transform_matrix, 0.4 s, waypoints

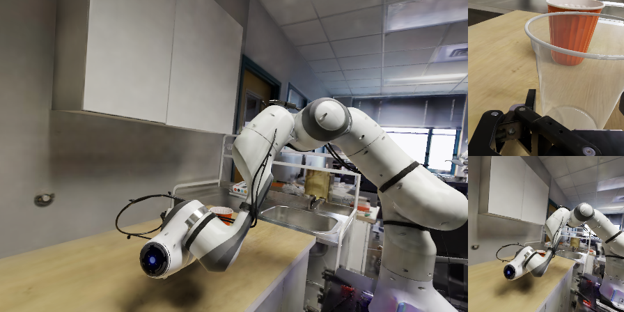R 572 153 48, 35 -90 -27, -93 -37 2, 88. Camera 85 759 389, 54 -84 -5, -83 -55 9
matrix: 0.121 -0.929 0.349 0.572 -0.244 -0.369 -0.897 0.153 0.962 0.023 -0.271 0.048; gripper: 0.088

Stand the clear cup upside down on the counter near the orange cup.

matrix: 0.109 -0.922 0.371 0.578 -0.257 -0.386 -0.886 0.145 0.960 0.001 -0.279 0.045
